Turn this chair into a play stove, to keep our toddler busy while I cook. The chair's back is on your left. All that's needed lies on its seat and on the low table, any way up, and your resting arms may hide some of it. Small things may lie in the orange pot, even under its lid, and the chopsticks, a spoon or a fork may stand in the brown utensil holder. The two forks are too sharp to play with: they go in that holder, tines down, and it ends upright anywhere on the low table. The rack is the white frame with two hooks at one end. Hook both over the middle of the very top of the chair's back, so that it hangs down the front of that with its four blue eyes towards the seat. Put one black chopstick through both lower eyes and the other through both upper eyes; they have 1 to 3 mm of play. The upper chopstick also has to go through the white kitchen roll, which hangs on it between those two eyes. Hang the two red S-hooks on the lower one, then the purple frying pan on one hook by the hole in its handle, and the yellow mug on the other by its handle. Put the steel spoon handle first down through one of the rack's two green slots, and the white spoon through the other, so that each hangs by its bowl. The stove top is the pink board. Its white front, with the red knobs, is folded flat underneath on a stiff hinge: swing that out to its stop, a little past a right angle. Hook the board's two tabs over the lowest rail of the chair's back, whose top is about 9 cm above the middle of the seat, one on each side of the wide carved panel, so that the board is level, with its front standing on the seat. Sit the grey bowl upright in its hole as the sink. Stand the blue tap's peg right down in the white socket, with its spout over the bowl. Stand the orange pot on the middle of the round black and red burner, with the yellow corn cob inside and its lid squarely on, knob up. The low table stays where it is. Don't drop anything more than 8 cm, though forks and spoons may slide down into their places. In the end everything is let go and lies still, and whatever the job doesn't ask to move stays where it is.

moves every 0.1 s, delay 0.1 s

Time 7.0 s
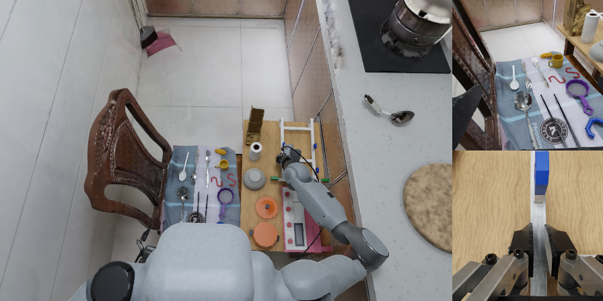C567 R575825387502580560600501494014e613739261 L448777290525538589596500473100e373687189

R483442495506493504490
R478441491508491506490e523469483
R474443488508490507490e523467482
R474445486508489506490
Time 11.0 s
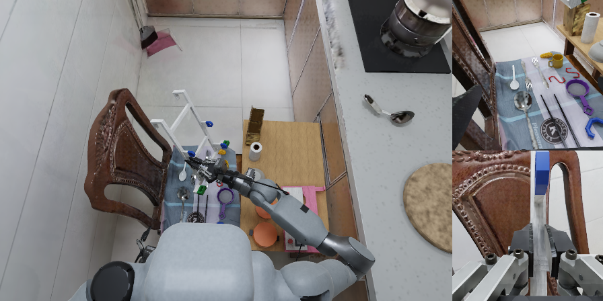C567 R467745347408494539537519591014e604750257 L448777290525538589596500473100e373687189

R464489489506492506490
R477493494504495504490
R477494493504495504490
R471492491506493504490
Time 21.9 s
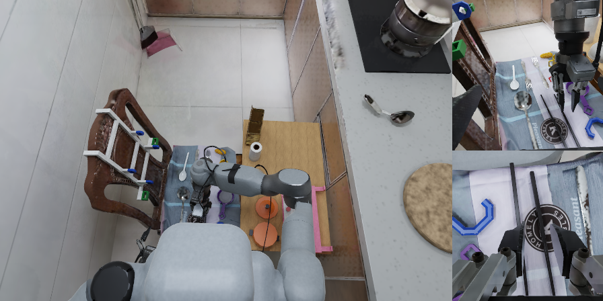C567 R474833310490593465402497520027e562731312 L448777290525538589596500473100e373687189

R504512495504494494500e484493508
R505511498504495495500
R504508499503497496500
R504506498502498497500
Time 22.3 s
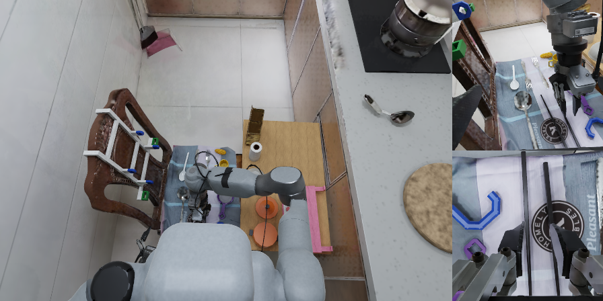C567 R476837308499596471401503513027e557730314 L448777290525538589596500473100e373687189

R503506499502498497500
R504507498502497497500
R502506497502497497500
R503506498502498497500e492497503
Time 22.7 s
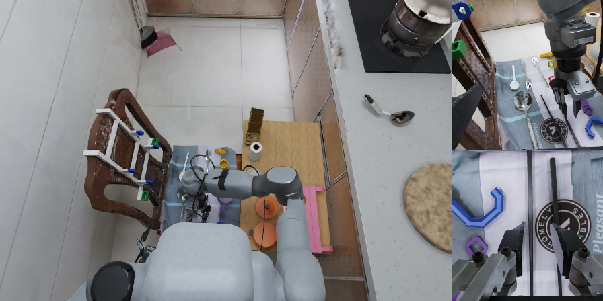C567 R477840308504596474401507510027e554730314 L448777290525538589596500473100e373687189

R502505498501498498500
R502503500
hold
hold
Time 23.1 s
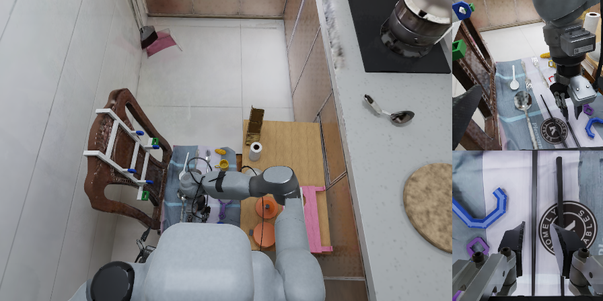C567 R477841307507597475401509508027e552730314 L448777290525538589596500473100e373687189

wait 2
R501511498
R502520496501500501500
R503517495
R503515494
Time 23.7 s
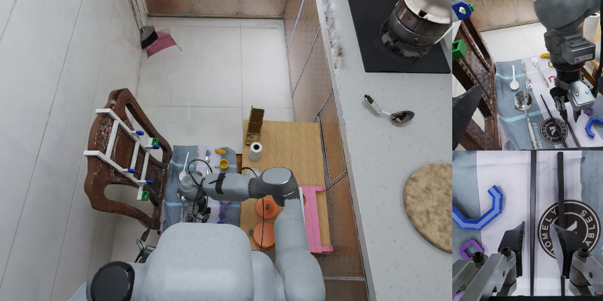C567 R477846307506597476401508508027e552731313 L448777290525538589596500473100e373687189

R502516497
R503516495e502514491
R501513496e503514491
R500508497
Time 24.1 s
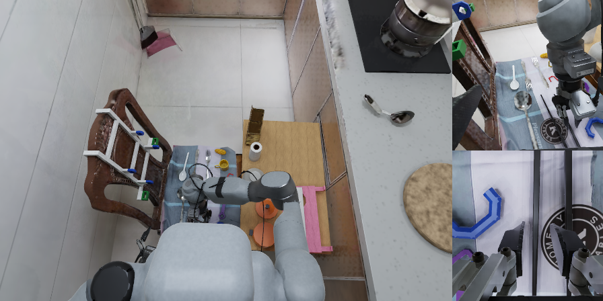C567 R478851305506597476401508508027e551735311 L448777290525538589596500473100e373687189

R501507499
R500506499
R500506498
R500506498e503508494
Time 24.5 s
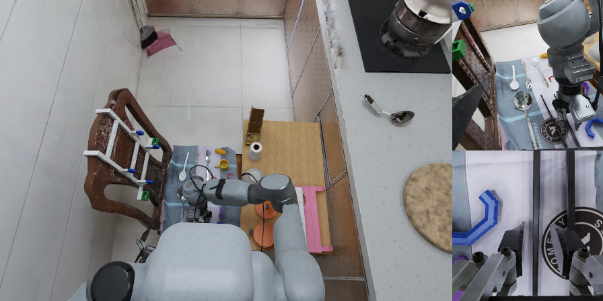C567 R478854305506597476401508508027e551737310 L448777290525538589596500473100e373687189

R501507498e504509494
R500506497
R502503499500501501473
R501501500500501501473
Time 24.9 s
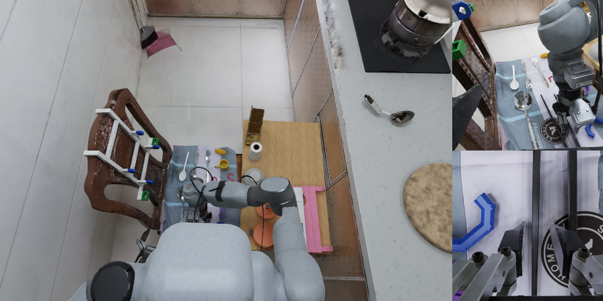C567 R478856304506597476401508508022e551740308 L448777290525538589596500473100e373687189

R501501500500500500483
R499500499500500500495
R500500499500500500495
R500500499500500500495
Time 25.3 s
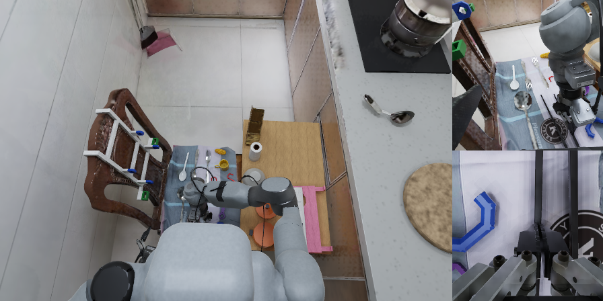C567 R478856304505597476401507508006e552739308 L448777290525538589596500473100e372688189

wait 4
R500489500500501502495 L505498509502501497491
R500477500500502503495 L510497518503502494491
R499467506501503506495 L510493527503503492475
R497463509502503509495 L509489531504503491480
R497465510502503509495 L508487530504503491486
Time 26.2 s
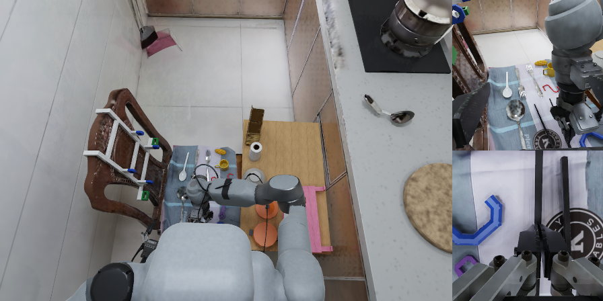C567 R478848305499597477401502511006e559736309 L450776297530534589595492471083e370693193

R496467513503502511495 L505486531504503491477
R494467517505502513495 L504485534505504490481e491513518
R498471518505502512495 L503486531505504492486e496513511
R496470517504501512495e531495489 L503488530504503492478
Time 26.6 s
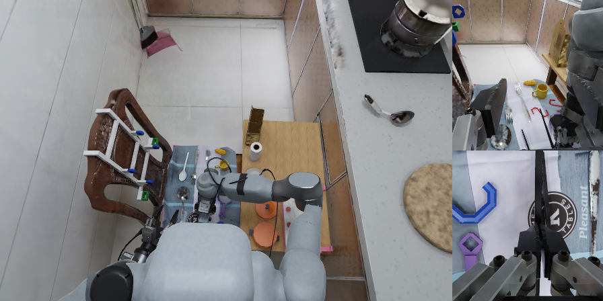C567 R477835311483597482402486515006e573731309 L452771310538525589592480467058e366699200

R495468518504501513495e531497487 L505488531504503491481
R494469518504502513495 L506488530504503492486e502524506
R494470517504502512495 L508493523503503494487e508525495
R494468519504502513495 L507494520503501495490
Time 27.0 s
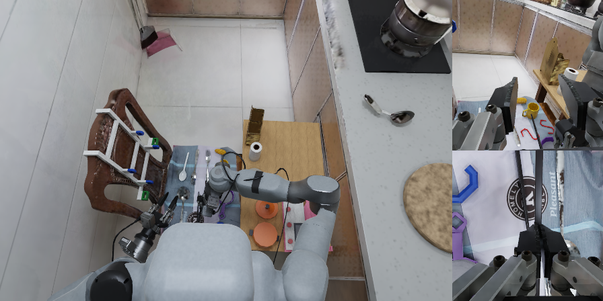C567 R475823318466593487406468516006e584729305 L455767321544516588588471462037e365706204

R495469519504502512495 L507496517503501495493
R496469519505502512495 L504498509501501497500
R494467519505502513495 L501500503e509508488
R495469519504502512495e518501485 Le511507484
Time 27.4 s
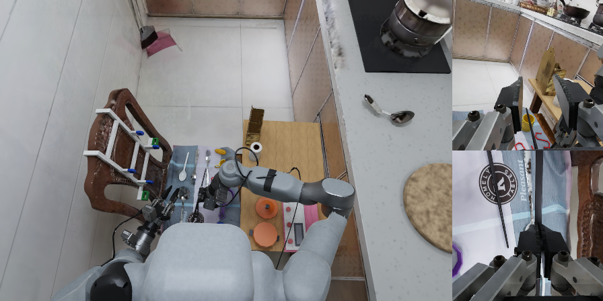C567 R473811325450586493414451516006e593726300 L457766326546512588585467460029e367713204

R495469519504502512495e515503485
R494468518504503513495
R496470518504503512495
R496470518504502512495 Le508504490
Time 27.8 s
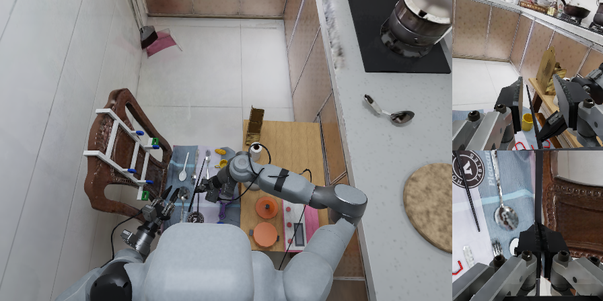C567 R470798332435576499425436515006e599726295 L456766326546512588586467460028e370715200

R496469519504502512495 Le509505488
R497471519504502511495
R498471519504502512495
R498470520505502513495e508505487
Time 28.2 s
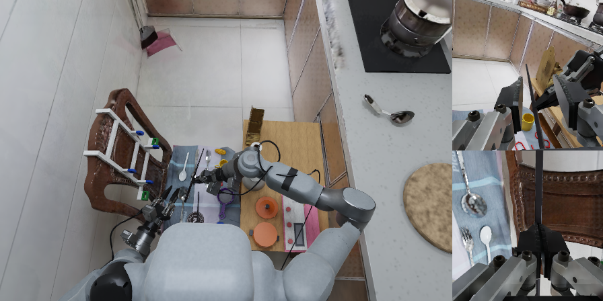C567 R468786339423564505437423513006e603725292 L456766326546512588586467460028e372716197

R501474519504503511495e507505488
R500476517503503511495 Le507504492
R501478516503502510495 Le508504491
R503482515503502508495
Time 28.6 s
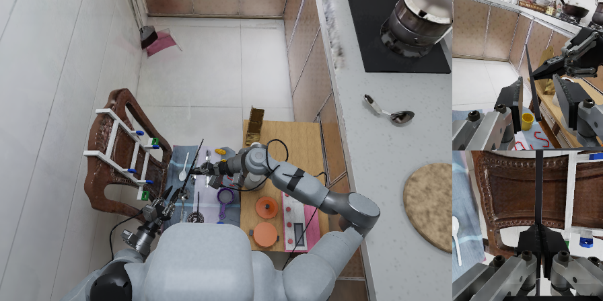C567 R467775345414550510451413510006e606727288 L457766326546512588585467460028e373716196

R502485513502502507495
R502490509502501505495
R502492508502501504495
R502492507501501504495
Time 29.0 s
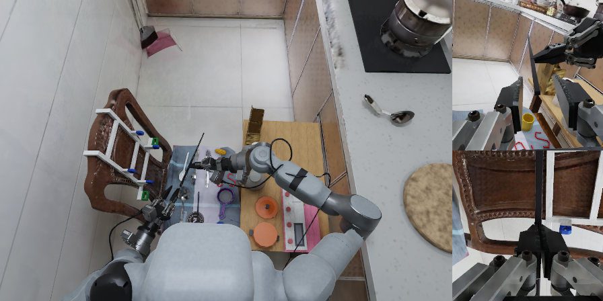C567 R467769349410541513460409508006e607727286 L457766326546512588586467460028e374717195

R503493506501501503495e503494501 Le505503495
R503495506501501502495e503492502 Le506503494
R503496505501501502495
R502496505
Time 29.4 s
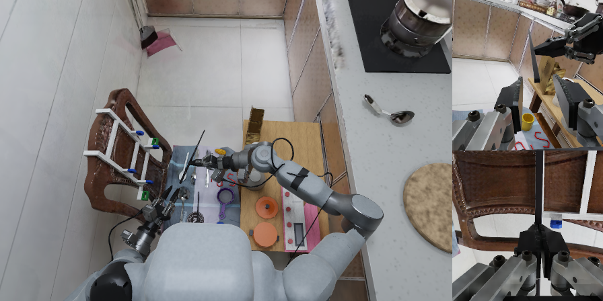C567 R467766351408537514464407507006e607726286 L457766326546512588586467460028e375717193

R502497505500501502495
R501496504
R501498503
R501499502
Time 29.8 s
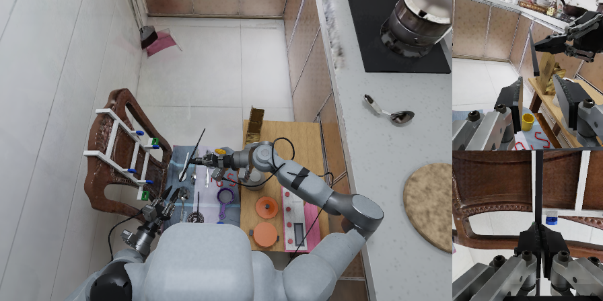C567 R468765352407535515466406507005e607726286 L457766326546512588586467460028e375717193

R501499502e501495502
R501499502e501495502
R502500502
R502500501
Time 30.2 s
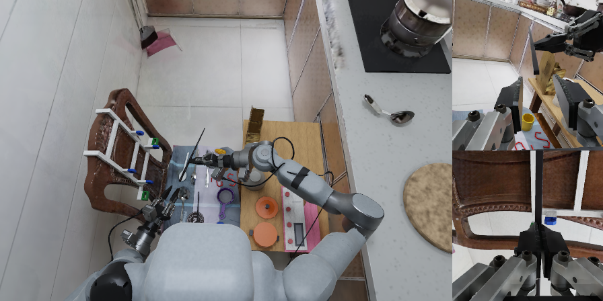C567 R467765352407535515466406507005e608725287 L457766326546512588586467460028e375718194

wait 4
L505500510
L510501518499500498500
L507499516
L506500514
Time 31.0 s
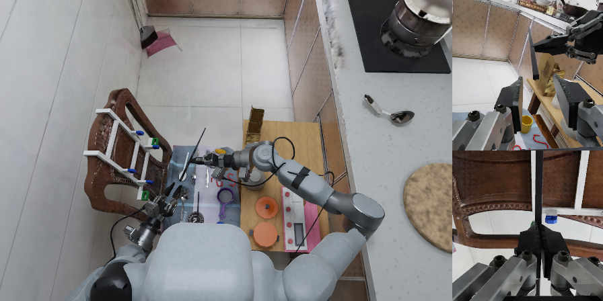C567 R468765353407535515466406507005e608725287 L459766330546512588585466460028e376722196

L506502514
L506501514
L505501511
L503501508
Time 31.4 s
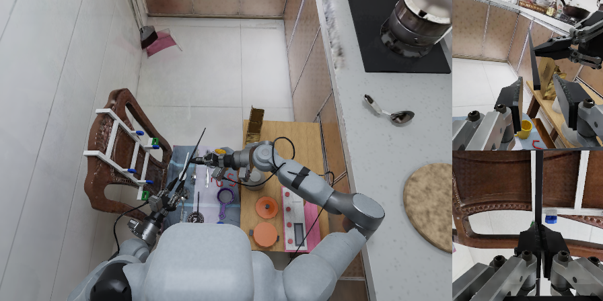C567 R468765353407535515466406507005e608725287 L461767334546512588585465460028e377728198

L502501507
L502502507
L503502507
L503502507
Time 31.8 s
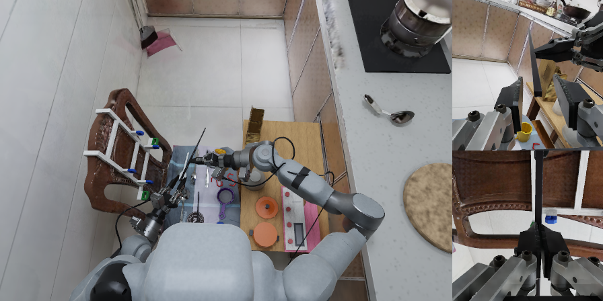C567 R468765353407535515466406507005e608725287 L463767337546511588585465460028e378731200

L502502507
L501501505500500499472
L500501502500499499472
L500501501500499500482
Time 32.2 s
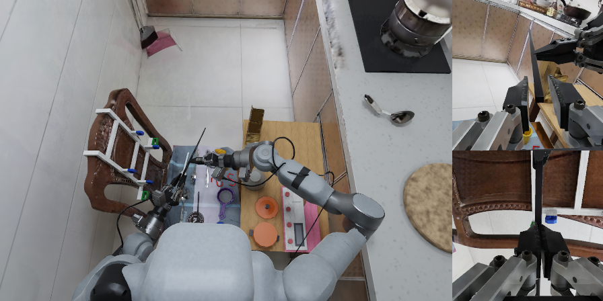C567 R468765353407535515466406507005e608725287 L463767339546511588585465460012e379733201

L500500500500500500495
L500500500500500500495
L500500500500500500495
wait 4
R500500501501500500526
R500500501501500500526
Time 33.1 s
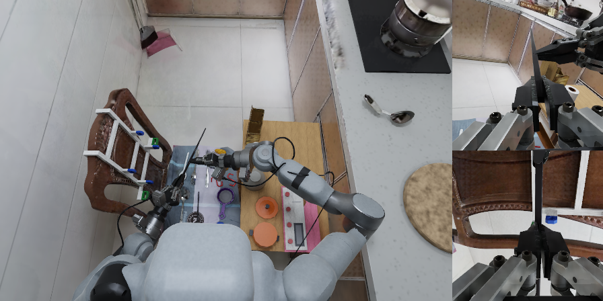C567 R468765353407535515466406507007e608725287 L463767339546511588585465461006e379734201

R500501500500500500521
R500501500500500500507
hold
hold
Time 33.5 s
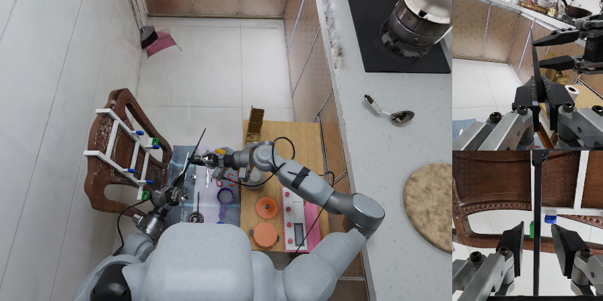C567 R468765353407534515466406507030e608725287 L463767339546511588585465461006e379733201

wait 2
R508498499
R515495497
R519493497
R516493497
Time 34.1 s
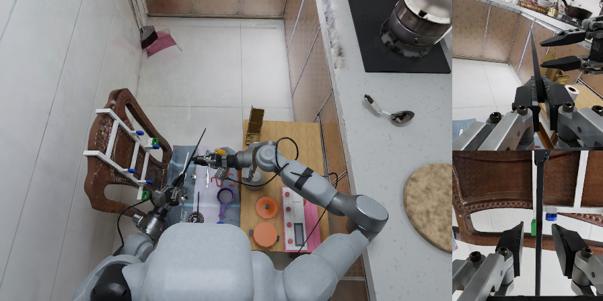C567 R472764352407535515466406507030e610723285 L463767339546511588585465461006e379733201

R514493497
R511494498
R506496498
R505496498e505489501
